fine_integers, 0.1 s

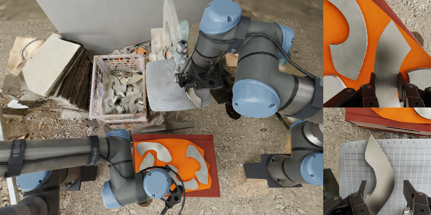R 301 -63 439, 0 0 -100, -13 99 0, 54. L -32 78 189, 0 0 -100, -74 67 0, 31. Camera -9 68 967, 40 -1 -92, -1 -100 0
30140,-6289,43930,-1988,31335,10,5358,-3197,7815,18916,12743,-28683,-12,3113

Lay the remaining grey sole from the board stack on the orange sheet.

30163,-6191,43590,-1993,31332,16,5343,-3266,7744,18508,12824,-28646,-6,84
